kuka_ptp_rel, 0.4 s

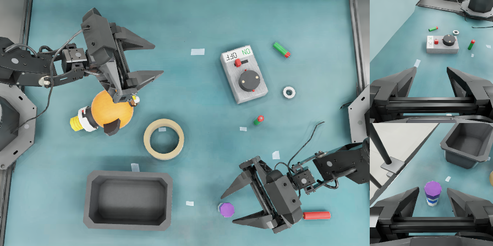R joints 27 12 53 -1 -42 0, -187 -81 73, -39 79 -46, 89 45 1, 50. L joints 16 -14 57 -12 -19 10, 108 90 163, 28 -86 -43, -95 -32 1, 54. Camera -151 35 781, 20 -2 -98, 0 -100 2

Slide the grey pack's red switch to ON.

R: PTP_REL {A1 -2.09, A2 -9.49, A3 2.36, A4 1.26, A5 10.66, A6 -9.09}
R: GRIP(49.5)
L: PTP_REL {A1 -0.84, A2 -7.34, A3 3.35, A4 2.47, A5 7.66, A6 12.91}
L: GRIP(52.0)
